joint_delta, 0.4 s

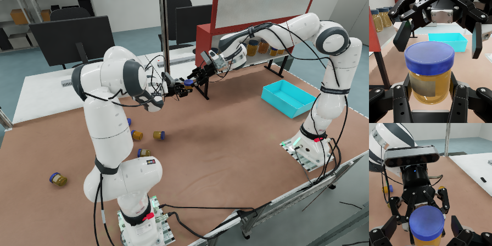R joints 30 12 16 -113 88 155 -108, 489 42 340, 18 86 -48, 98 -22 -2, 88. L joints -4 17 -25 -122 -102 124 140, 493 40 296, 3 -98 -19, -100 -3 -1, 53. Camera -399 491 950, 66 -31 -69, -42 -91 1

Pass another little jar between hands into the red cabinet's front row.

R507522499520484510502460 L500500500500500500500459
